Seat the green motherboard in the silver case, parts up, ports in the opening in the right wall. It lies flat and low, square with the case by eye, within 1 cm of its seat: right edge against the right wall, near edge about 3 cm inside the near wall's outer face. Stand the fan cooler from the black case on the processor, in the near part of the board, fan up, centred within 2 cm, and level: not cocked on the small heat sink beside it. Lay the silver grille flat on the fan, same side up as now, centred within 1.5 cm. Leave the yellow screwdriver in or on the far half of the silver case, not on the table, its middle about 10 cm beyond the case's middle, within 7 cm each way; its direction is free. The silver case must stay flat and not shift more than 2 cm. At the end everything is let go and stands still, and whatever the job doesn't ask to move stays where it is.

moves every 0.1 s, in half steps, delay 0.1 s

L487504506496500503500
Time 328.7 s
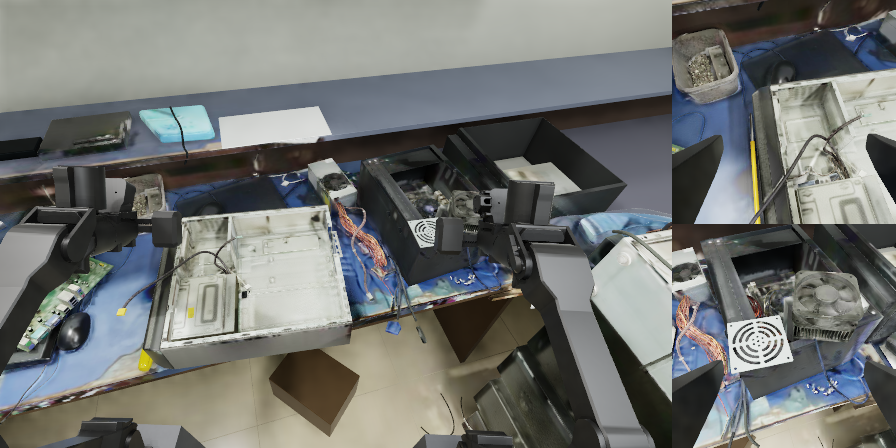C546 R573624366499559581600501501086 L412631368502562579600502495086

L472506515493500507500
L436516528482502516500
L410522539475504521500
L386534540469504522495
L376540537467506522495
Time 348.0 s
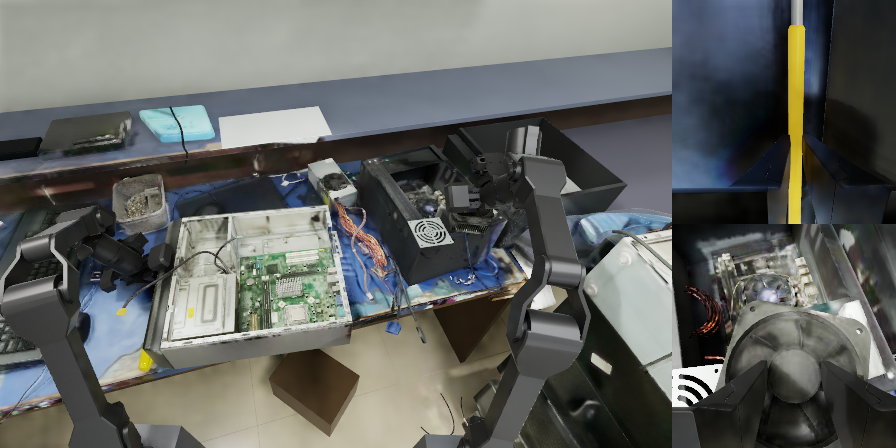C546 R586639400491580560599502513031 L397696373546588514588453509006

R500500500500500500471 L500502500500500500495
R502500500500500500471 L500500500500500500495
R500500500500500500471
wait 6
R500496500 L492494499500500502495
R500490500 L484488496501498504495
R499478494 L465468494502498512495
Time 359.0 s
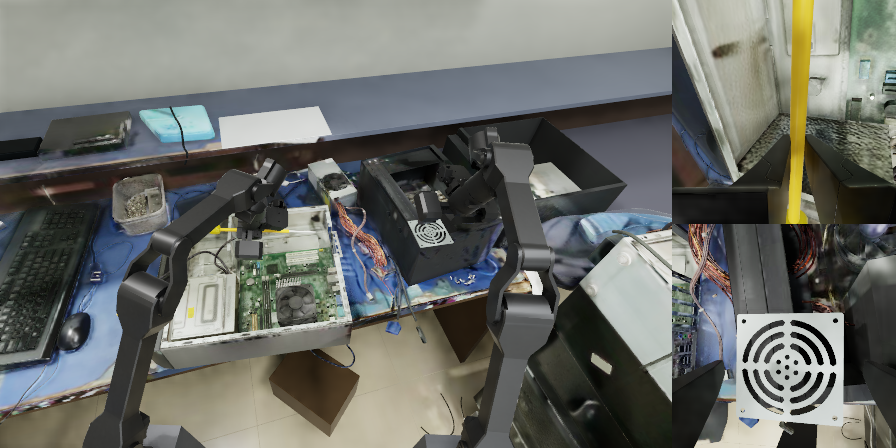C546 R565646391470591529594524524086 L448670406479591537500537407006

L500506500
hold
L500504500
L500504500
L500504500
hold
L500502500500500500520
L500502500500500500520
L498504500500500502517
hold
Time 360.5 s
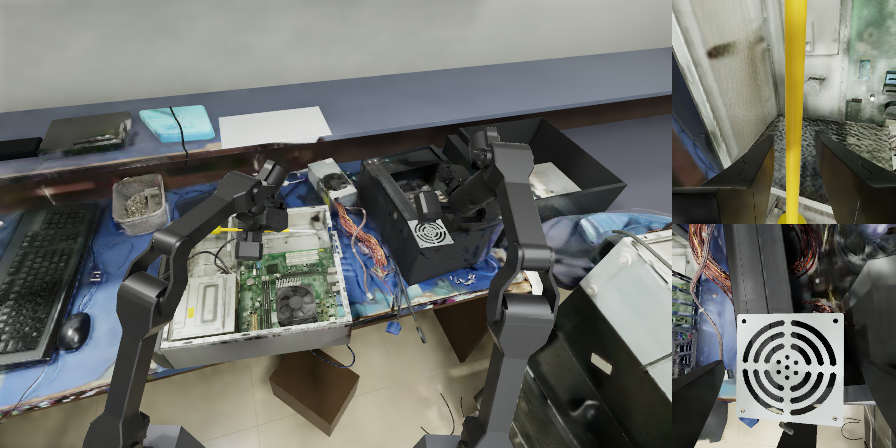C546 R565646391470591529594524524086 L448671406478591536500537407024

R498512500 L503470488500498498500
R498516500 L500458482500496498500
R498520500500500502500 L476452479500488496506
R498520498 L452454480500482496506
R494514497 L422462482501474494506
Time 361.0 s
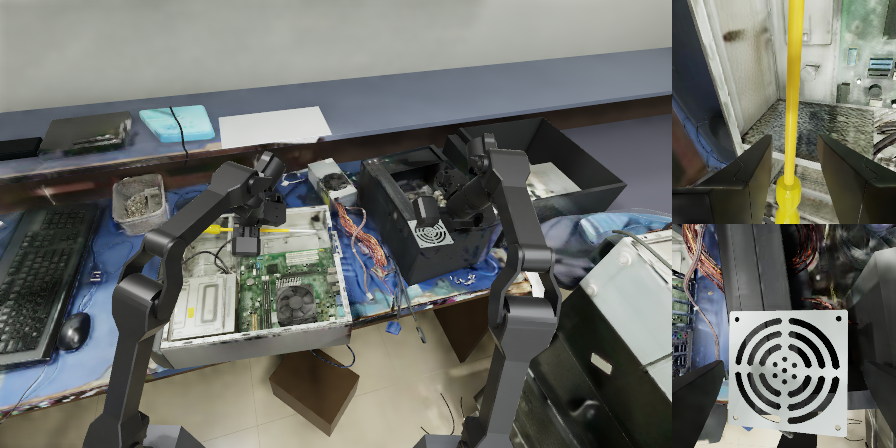C546 R565650390469591529594524524086 L446663402478591535504537407029

R490508497500502498500 L403468484499470492500
R488504497500502496500 L396472477499468490505
R488504497501500494500 L394472475501466490500
R492504497501500488500 L397472467501466490505
R492504497504500484500 L400474461501466490500
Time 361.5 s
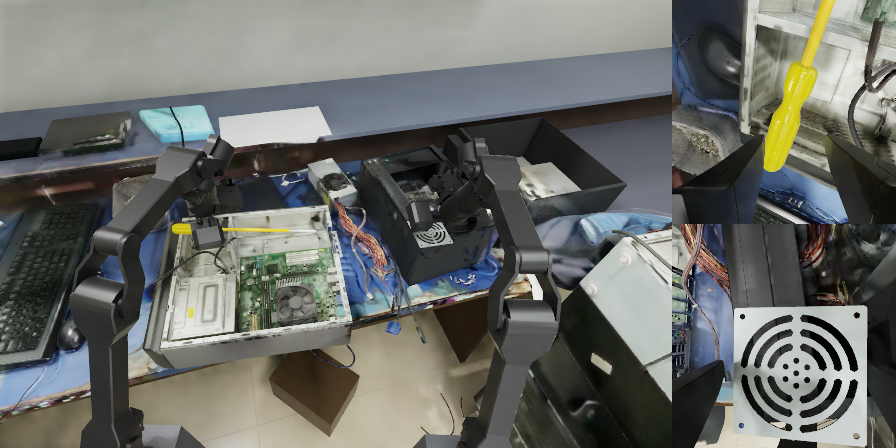C546 R563652390472591529595521525086 L421655396476592530532536412036

R496504500504502482500 L403474454503464492506
R496506500504502484500 L404476450503464492500
R498504500503500488500 L414480449503466492500
R500502500503500492500 L425482452501470492500
L450486465501480494500
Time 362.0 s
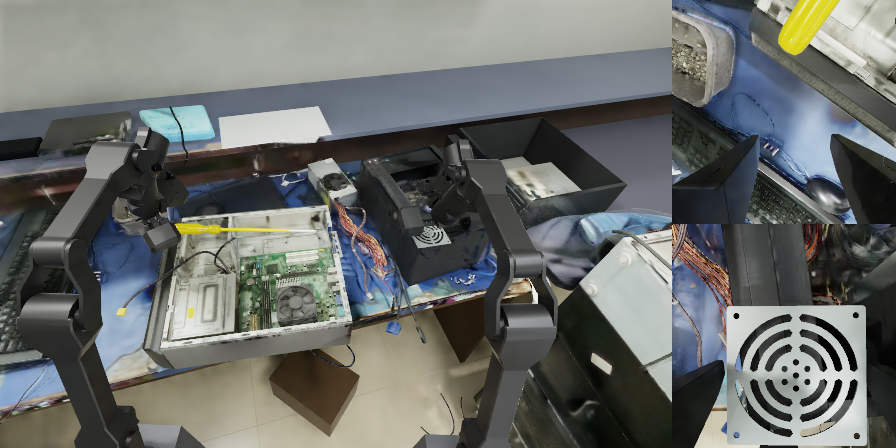C546 R561653389483593532596509525086 L397648384474594524559535427043

L469492476500486496500
L487498488500494498500
L497500496
R500498500500500500478
R498500500500500500478
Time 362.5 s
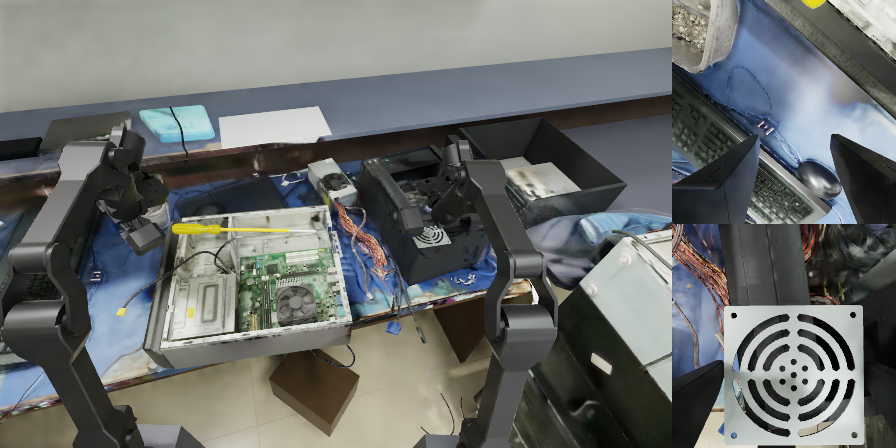C546 R562653389485593533597507525083 L391647379474594522566534433043

R500498500500500500485
R500500500500500500486
R500500500500500498487
R500502500500500500487
hold
hold
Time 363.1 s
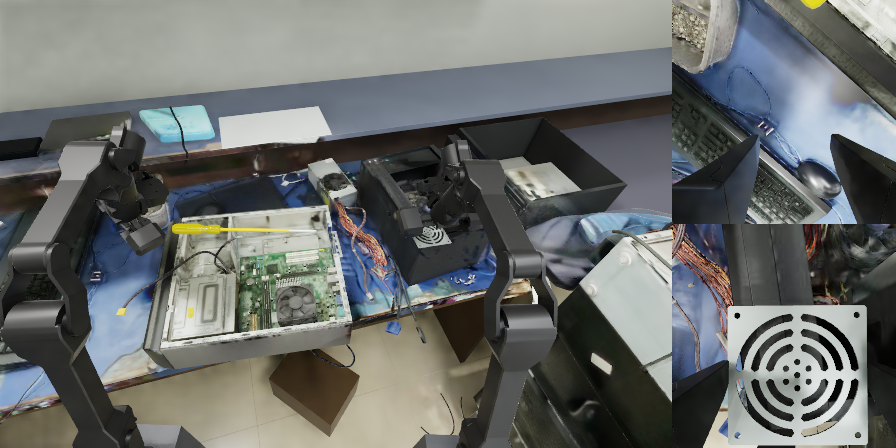C546 R561653389485593533597507525078 L391647379474594522566534433043

hold
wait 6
R500494498
R500488500
R492480497
R485474494
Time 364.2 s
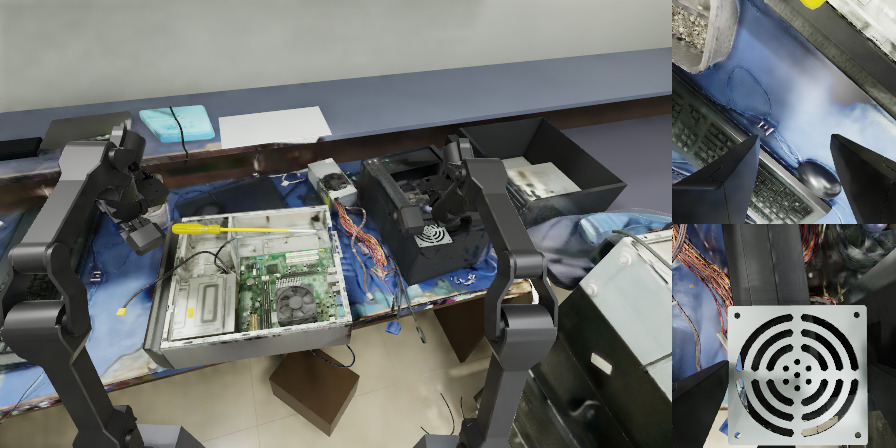C546 R561651389485593533597507525078 L391647379474594522566534433043

R457476487
R434482478
R411490471500502498490
R399494467500504498490
R393506466
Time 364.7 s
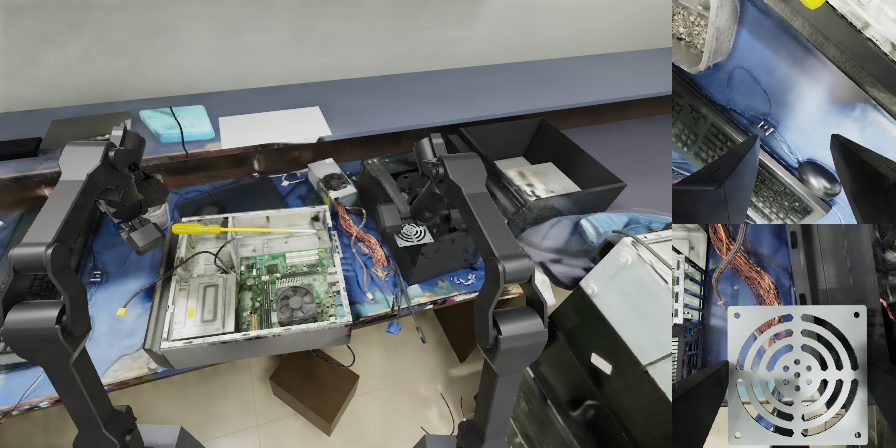C546 R546647385485593533597507524078 L391647379474594522566534433043

R391512466500504500490
R390522464
R392528462498504500490
R393534456
R395534453500504498490
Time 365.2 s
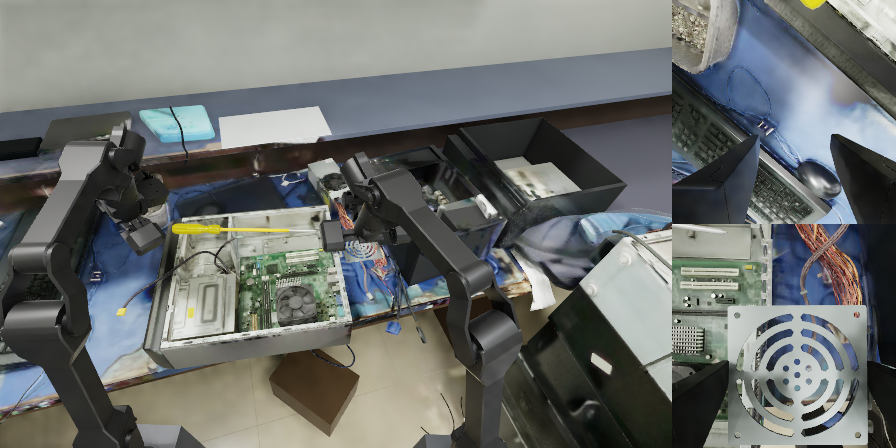C546 R518651375487594533597506522078 L391647379474594522566534433043

R396534445
R399534437
R409534436502504500490
R417536437
R439540452
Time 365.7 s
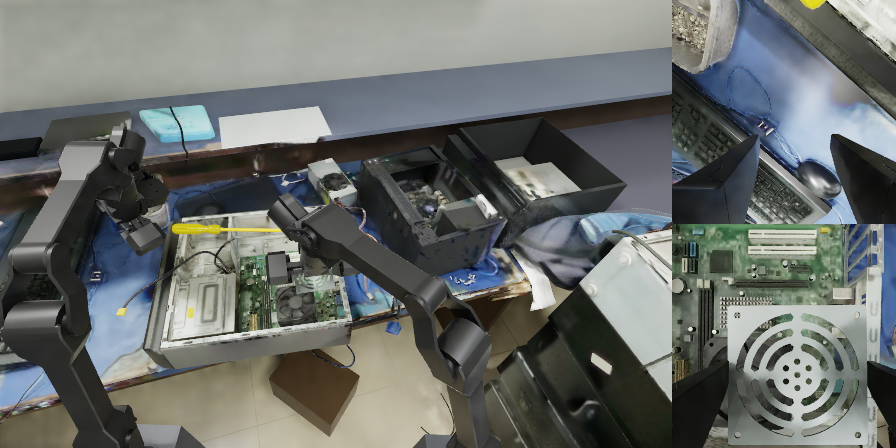C546 R493660360489593534598504520078 L391647379474594522566534433043

R458544466
R482544486
R493542495
R498532500
R500522502
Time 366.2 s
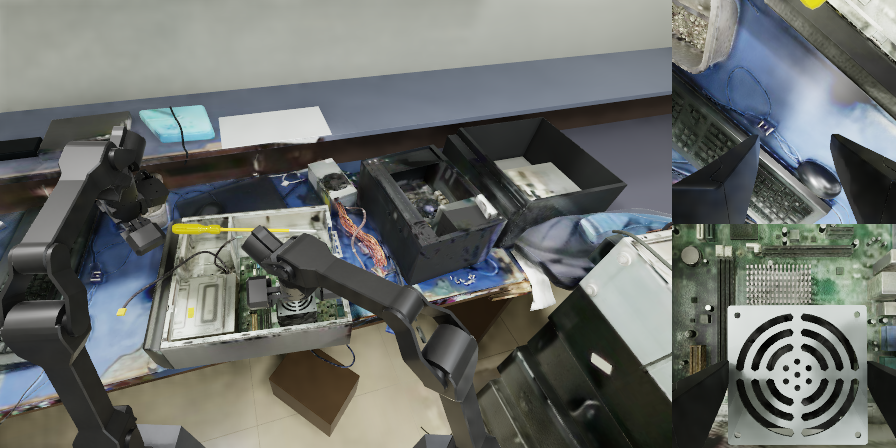C546 R486670354489593535598504519078 L391647379474594522566534433043

R500512500
R500508500
hold
hold
hold
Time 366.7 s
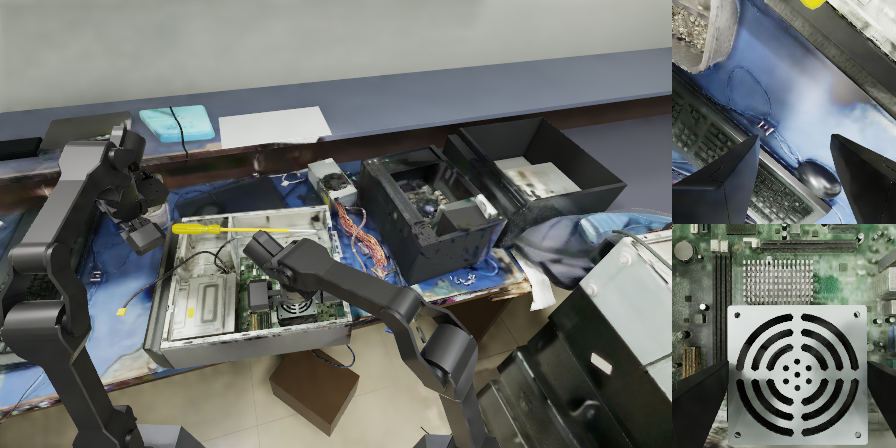C546 R486673354489593535598504519078 L391647379474594522566534433043

hold
R500502500502500500514
R500500502502500500508
R502500500500500500506
hold
hold
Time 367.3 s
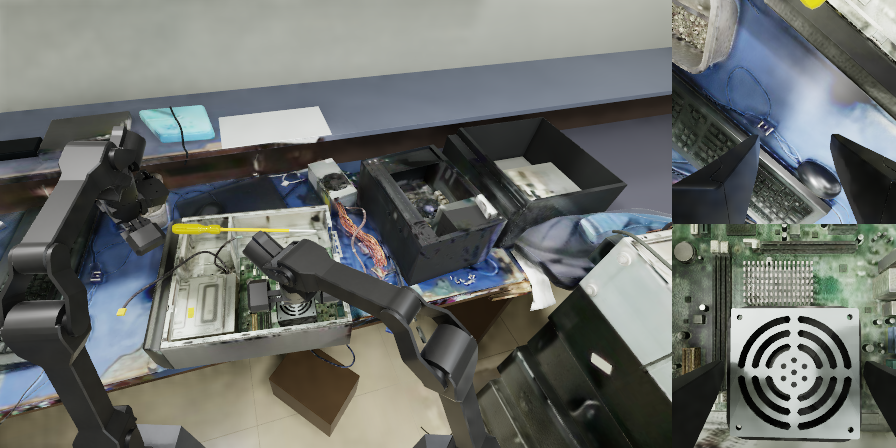C546 R486673355489593536598504519086 L391647379474594522566534433043

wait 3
R500492500
R500484500
R510460497500502500500
R525440497500504500500
R555422495500510500500
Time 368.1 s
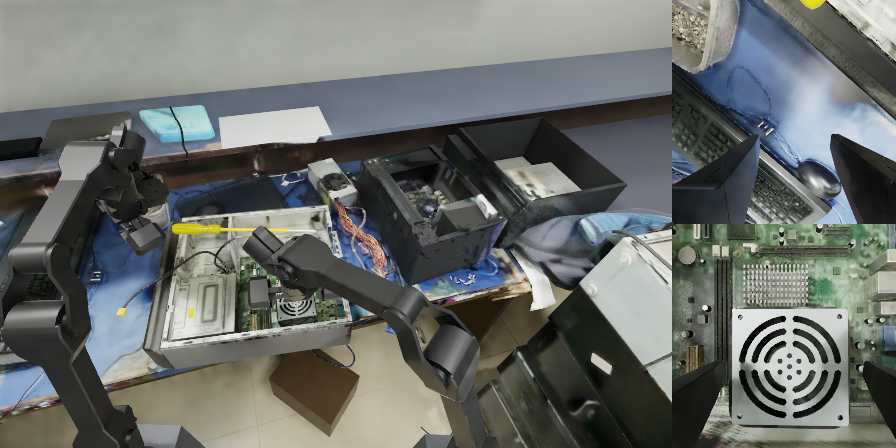C546 R487668354490593535598504519085 L391647379474594522566534433043

R576412491500514500500
R588412489500516500500
R588414489500514500500
R565440492500510500500
R541460495502506500500
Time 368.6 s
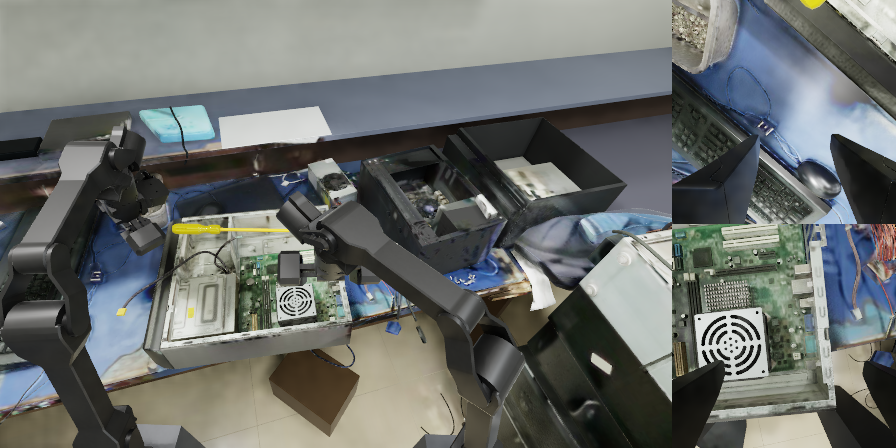C546 R506647352494593536600504507085 L391647379474594522566534433043

R517484496
R506494499
hold
hold
hold
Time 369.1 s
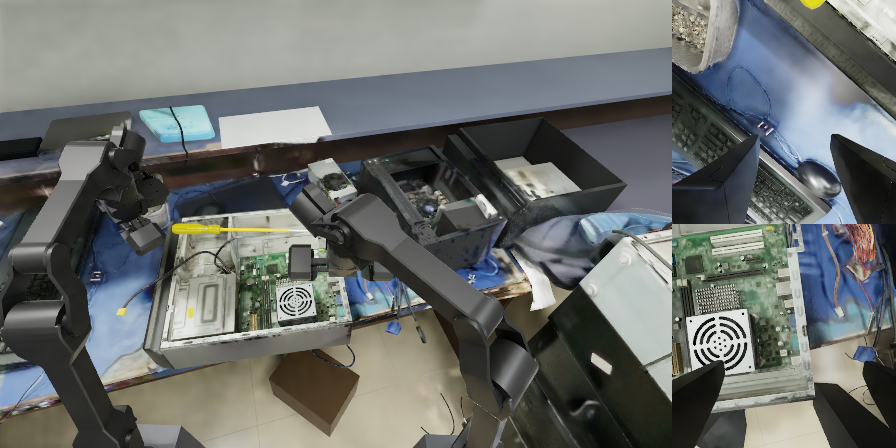C546 R509643352494593537600504505085 L391647379474594522566534433043

hold
hold
hold
hold
hold
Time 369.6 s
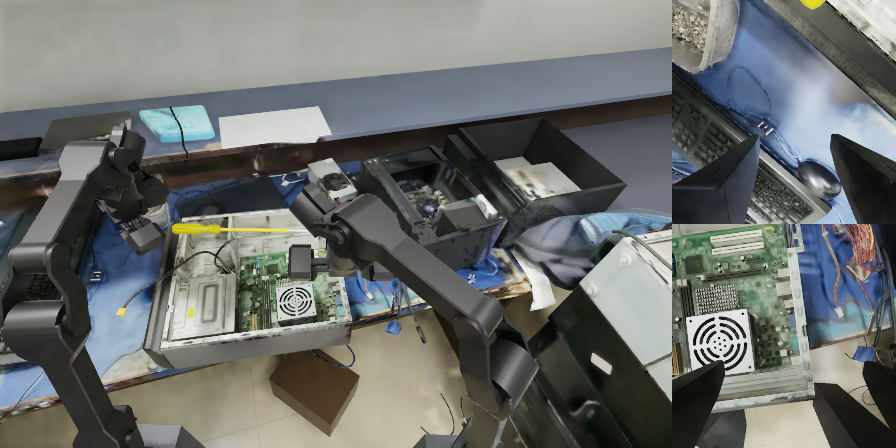C546 R509643352494593537600504505085 L391647379474594522566534433043

hold
hold
hold
hold
hold
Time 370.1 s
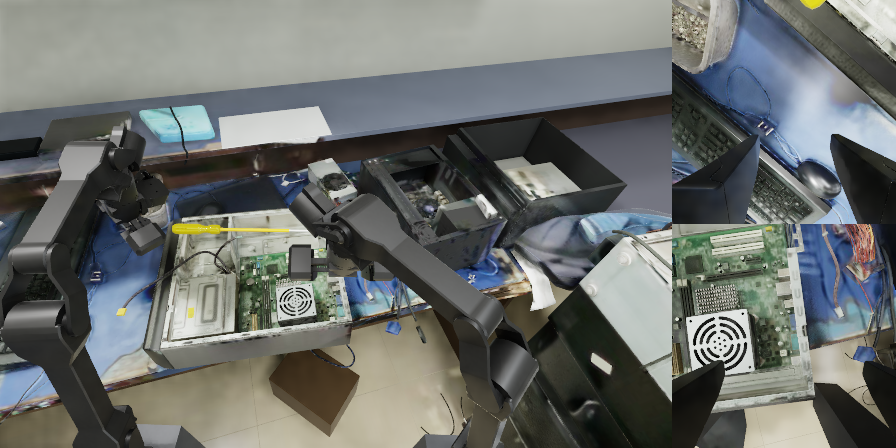C546 R509643352494593537600504505085 L391647379474594522566534433043

done
